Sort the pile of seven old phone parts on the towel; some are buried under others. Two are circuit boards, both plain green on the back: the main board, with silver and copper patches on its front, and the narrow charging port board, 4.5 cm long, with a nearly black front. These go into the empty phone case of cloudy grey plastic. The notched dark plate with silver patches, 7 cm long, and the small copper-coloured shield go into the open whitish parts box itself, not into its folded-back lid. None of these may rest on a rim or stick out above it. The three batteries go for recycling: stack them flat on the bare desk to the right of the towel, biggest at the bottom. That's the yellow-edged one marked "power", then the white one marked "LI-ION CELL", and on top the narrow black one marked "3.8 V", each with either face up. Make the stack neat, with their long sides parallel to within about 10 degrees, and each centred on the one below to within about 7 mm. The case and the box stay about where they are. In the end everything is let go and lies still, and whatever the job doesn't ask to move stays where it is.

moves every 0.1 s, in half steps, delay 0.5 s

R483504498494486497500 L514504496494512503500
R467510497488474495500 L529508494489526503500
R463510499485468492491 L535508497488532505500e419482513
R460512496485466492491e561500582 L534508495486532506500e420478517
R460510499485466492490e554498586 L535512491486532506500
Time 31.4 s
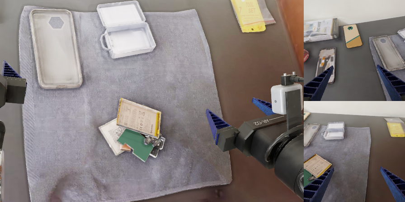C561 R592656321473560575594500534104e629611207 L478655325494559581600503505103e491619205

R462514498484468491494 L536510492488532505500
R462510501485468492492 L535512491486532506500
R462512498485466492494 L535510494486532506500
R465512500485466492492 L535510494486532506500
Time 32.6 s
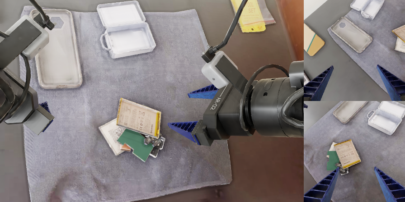C561 R567662318447582523552511585078e641611252 L500661320532580551581505441103e466611222

R470506497490480496500 L518504498493518505500
R482504500493488499500 L511504497496510502500
R484502497494492500500 L504502498
R486504495494490497500
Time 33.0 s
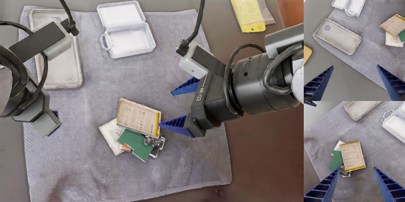C561 R562664318448585506537516592076e636608265 L505662319538584538569502427103e465608230

R481502497494488497500
R481502497496490499500
R483504495496490499500
R484504494493490499500
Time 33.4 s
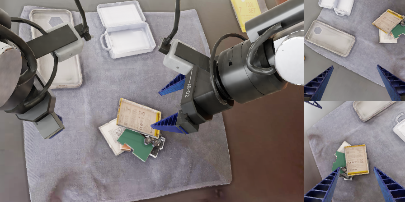C561 R558666318450586495527520594076e631606272 L508663318540586531561500421103e465607235

R486502498494492500500
R491500498
R496500496
R496500496
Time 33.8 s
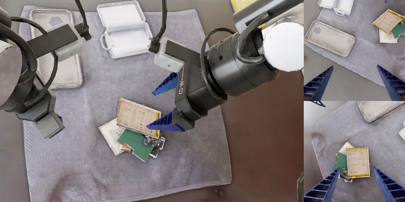C561 R556666317452587489520523595076e627605275 L508663318540587531561500421103e465607235

R494500497
R494500497
R494500497
R494498497
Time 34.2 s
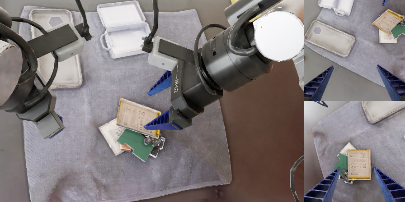C561 R554667317453587485516525595076e624604278 L508663318540587531561500421103e465607235

R494498497
R497500497
R497500497
R497500497
R497500497
R497500497
hold
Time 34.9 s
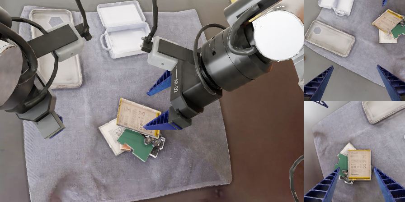C561 R554667317453587485516526595076e624604278 L508663318540587530561500421103e465607235

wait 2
R500520497
R500540497
R503546497
R503540500501502499500
R503528500
R501516499
R501508501500502500460
R501504501500502500460
R501502501500500500460
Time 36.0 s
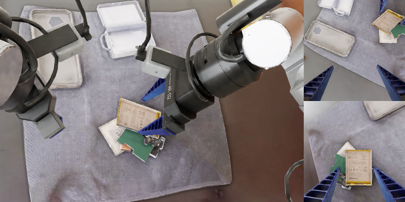C561 R554674316453587485515525596076e623605277 L508663318540587530561500421103e465607235

R501502501500500500460
R501502501500502500460
R506478503501506499490
R509456502503510497490
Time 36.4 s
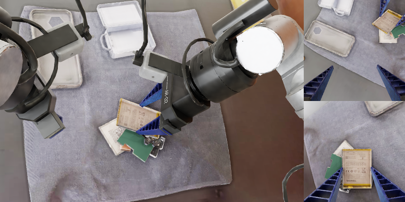C561 R554676316453587485516525596063e623606276 L508663318540587530561500421103e465607235

R522442512508520494490
R535442515509530490490
R523464510508518494490
R510488507
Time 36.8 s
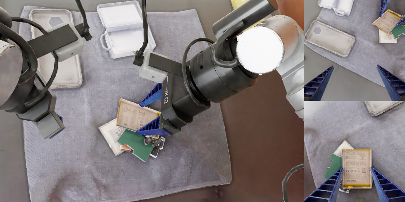C561 R554676316453587485517525595063e623606276 L508663318540587530561500421103e465607235

R510500504
R510500507
R510502507
R510502507
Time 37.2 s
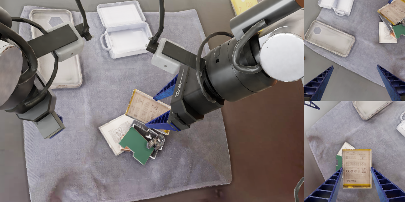C561 R556665317455589495531521593063e627606273 L508663318540587530561500421103e465607235

R510502507
R510502507
R510502507
R507500504
R506500503
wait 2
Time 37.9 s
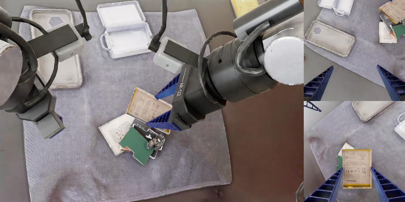C561 R556665317455589497532520593063e628606273 L508663318540587530561500421103e465607235

hold
R526502507501506499490
R550504513503512497490
R564508515504514496490
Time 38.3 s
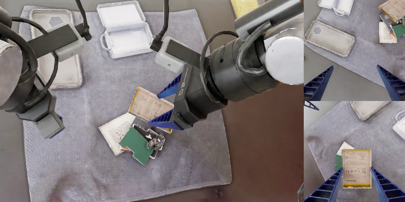C561 R557665317455589497532519593063e629606272 L508663318540587530561500421103e465607235

R563506514504514496490
R563506514504514496490
R563506514504514496490
R566506514504514496490
R564506515506514497490
R564506515506516497490
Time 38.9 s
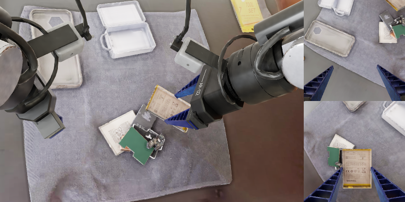C561 R568666320458591502540517590063e635606269 L508663318540587530561500421103e465607235

R564506512504516496490
R563506514504514496490
R564506515504514496490
R566508514505514494490
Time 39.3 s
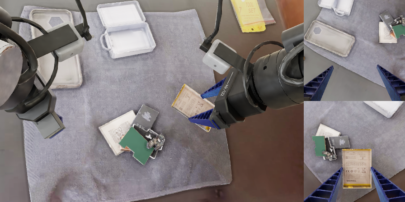C561 R581667322461592509550513586063e642605265 L508663318540587530561500421103e465607235

R566508514505514494490
R564506512504514496490
R566506514504516496490
R566514514504516496490
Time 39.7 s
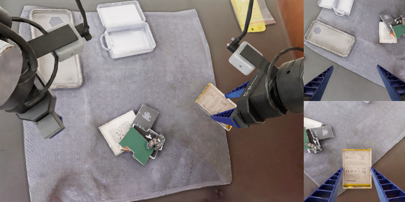C561 R594669325465592516559509580063e648604260 L508663318540587530561500421103e465607235

R563520514504516496490
R544536508503510497490
R523550502
R506544497
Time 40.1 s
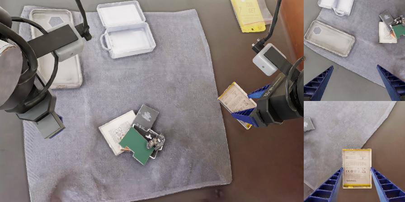C561 R608670328470593523568503574063e652602255 L508663318540587530561500421103e465607235

R493530493
R491514498499500501514
R490506499499500501513
R490502499500500503510
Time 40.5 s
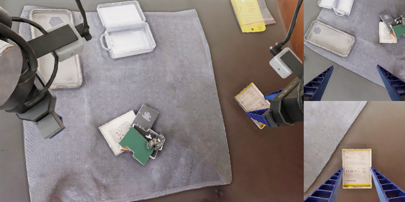C561 R619675331475593528574499568063e654602252 L508663318540587530561500421103e465607235

R489502498
R490502496
R490502499
R490484499
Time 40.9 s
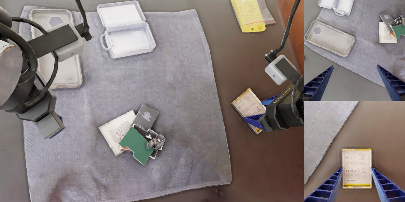C561 R620680331476593528574499567069e653603252 L508663318540587530561500421103e465607235

R489466498
R486450498
R486444495
R489466498
R497490500
hold
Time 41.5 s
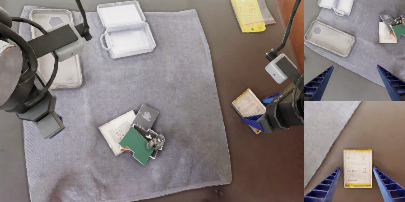C561 R619678331475593528574500567074e653603252 L508663318540587530561500421103e465607235

hold
R482490481503492503500 L525504493500500506487
R464482465506486505500 L550508489501500511487
R455478457508484510500 L570506485501504511480
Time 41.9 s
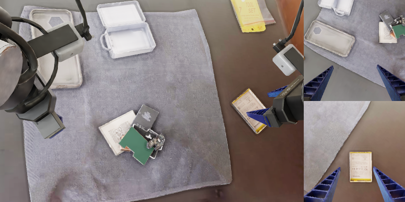C561 R617670330474593528574500567074e655601252 L508663318540587530561500421103e465607235

R452476457509484511500 L569504484499502513486
R454476456510484509500 L569506484501502514479
R454476456510484509500 L570506485502504513485
R472486475505490507500 L570506485501502511480
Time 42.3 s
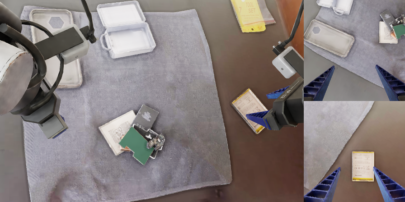C561 R615669328472592528572500570074e655601250 L511664317537588531562502421094e467608236

R488494492 L567506485499502513486
R496498502 L567506485501502514479
L567508485501500514485
L567508482499502513488e542492538
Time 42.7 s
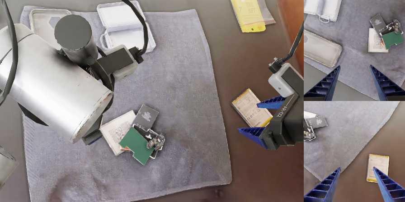C561 R606664319463588530563500578074e657601242 L525666314528591530560508421067e475611239

L566508484499502513495e538484545
L535506494500502508500
L531504493500502508500
L534506493499500510500
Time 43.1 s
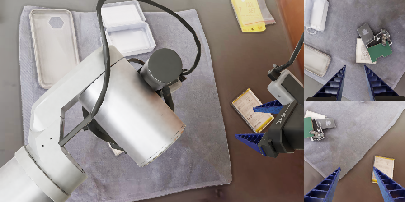C561 R603663316461587530561500579074e658601239 L539667311519593530559514421041e485612244

L543504491500502508500e526478537
L520504496e501474538
L514502499
L515504498502500504500
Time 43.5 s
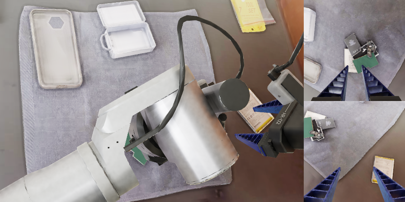C561 R603663316461587530561500579074e658601239 L550668308512595530557518420033e493611250

L520502496500500506500
L514502496e507476531
L511502499e498472536
L504500504502500504500
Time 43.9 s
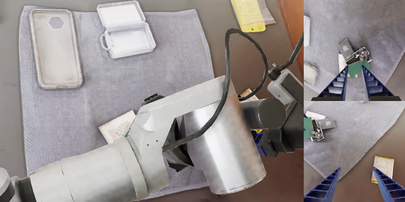C561 R603663316461587530561500579074e658601239 L557669306508595530556520420033e498608256

L508502500
L511502499500500503500
L508502500e505476524
L503500500e498478523
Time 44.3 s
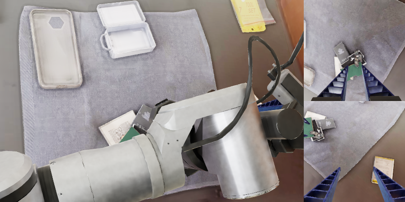C561 R603663316460587530561500579074e658601239 L561670305506595529556521420033e501605259

L495498506
hold
hold
hold
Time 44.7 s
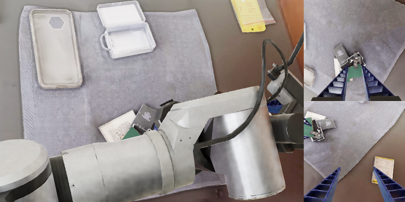C561 R603663316460587530561500579074e658601239 L563670305504596529555522420033e502603262

L496524502499500499500
L493548502496500496500
L490542499
L494524497
L503510497500500500467e495492509
L503504497500502500467e496490510
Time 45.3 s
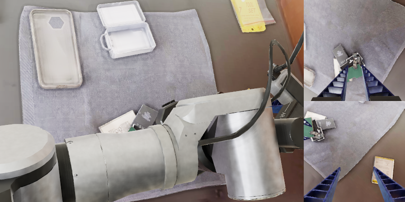C561 R603663316460587530561500579074e658601239 L563671305504595530555522420033e502601264

L497500503500502500481
L499502499500500500481
L501500499500500500481
L499476501500494497490
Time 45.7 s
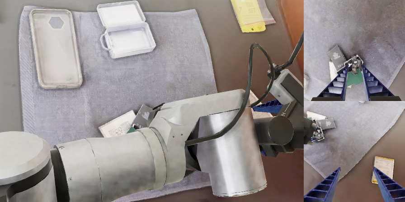C561 R603663316460587530561500579074e658601239 L562677305505596528556520419026e501602263

L496454504501490496490
L492440515503480494490
L490438518502470491490
L494462513501482493490e488482516
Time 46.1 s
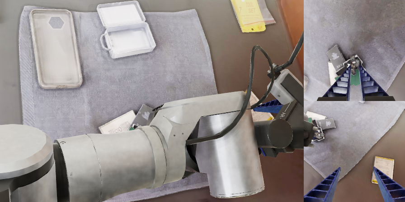C561 R603663316460587530561500579074e658601239 L562677305505596528555521419020e501601264

L502488504e492484515
hold
hold
hold
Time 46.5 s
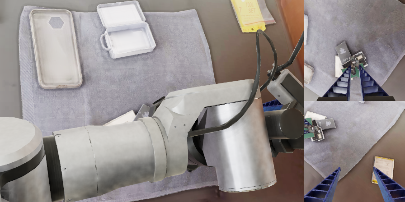C561 R603663316460587530561500579074e658601239 L560668307504596529565520426020e499600265

hold
L481502518501488499490
L464504537501478496490
L451506548503474494490
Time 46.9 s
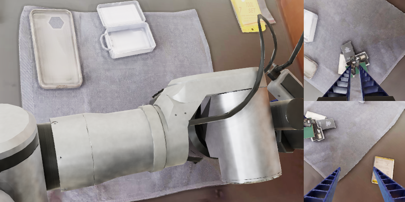C561 R603663316460587530561500579074e658601239 L560665308505595530569518430020e497597267

L451508545503474494490
L451508545503472494490e473488506
L450506546503472494490e476486508
L450504549503474494490
L451506548503474494490
L450508546501474496490
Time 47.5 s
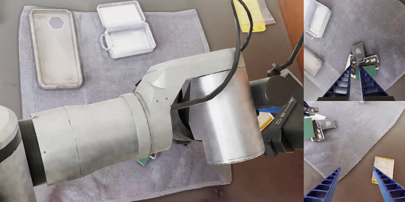C561 R603663316460587530561500579074e658601239 L553666315504595532579517441020e494597267

L450508546500472494490
L450506546501472493490
L450504549503472494490
L449504548503472494490
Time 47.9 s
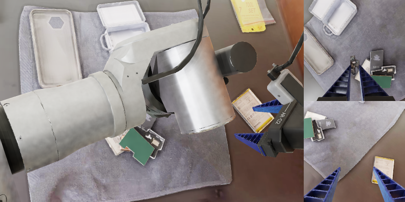C561 R603663316460587530561500579074e658601239 L543667325502594534590514458020e490595268

L451504548503474494490
L451506548503474494490
L451506548503472494490
L453506546503472494490
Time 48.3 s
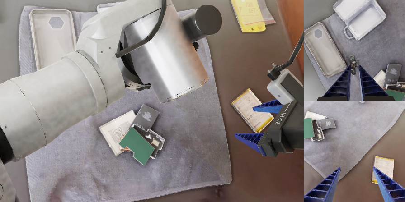C561 R603663316460587530561500579074e658601239 L533668335499594535597510476020e489594268

L453504546500472494490
L453508543501472493490
L454512545503472494490
L467534527500482497490
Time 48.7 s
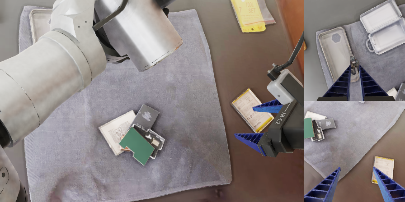C561 R603663316460587530561500579074e658601239 L523670345496593537600506496020e489592270

L481548515500492500490
L489534501
L491516498
L499514501
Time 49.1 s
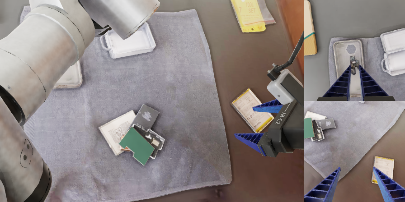C561 R603663316460587530561500579074e658601239 L512672356493593537598501518020e495589273

L500512497499500499514
L497504497499500499508
L497500500500500500505
hold
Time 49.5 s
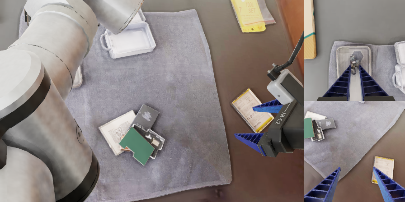C561 R603663316460587530561500579074e658601239 L510678358491593537598501522020e503586276

hold
hold
hold
L499484499
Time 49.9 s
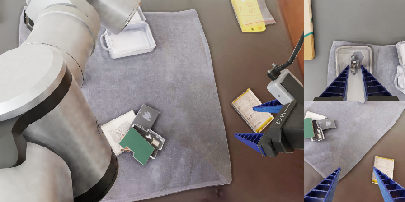C561 R603663316460587530561500579074e658601239 L510679358492593537598500521028e505585276

L499468499
L504454501
L507448501
L504468501e472488504
L504492501e489490503
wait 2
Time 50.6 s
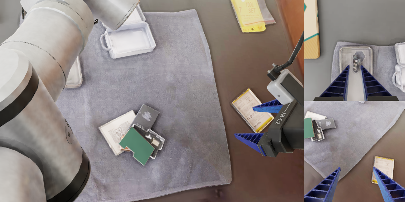C561 R603663316460587530561500579074e658601239 L510673358491593536598500522027e499586275

hold
hold
L519498479501508501506
L533500457502516504506
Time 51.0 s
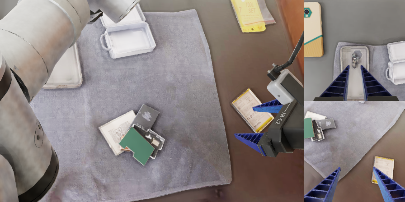C561 R603663316460587530561500579074e658601239 L510670358492593536598500522027e494585275

L542506444502522504511
L542504444503522506508
L541504443503522506511
L544504443502522504508
L541504443502522504512
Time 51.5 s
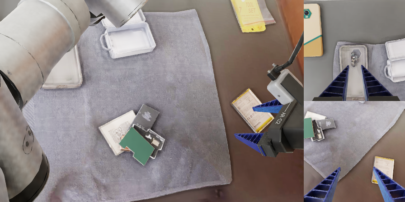C561 R603663316460587530561500579074e658601239 L512669355492592538598501518031e491587274

L542502441503522506508
L541504440502520507511
L542504441500520506508
L539504441502522504511
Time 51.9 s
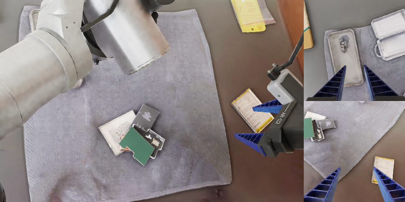C561 R603663316460587530561500579074e658601239 L521669344494591541600505503045e484592269

L539504441502522504508
L539504441502520504509
L541502443503520506506e507522480
L542504438502522507500e510524480
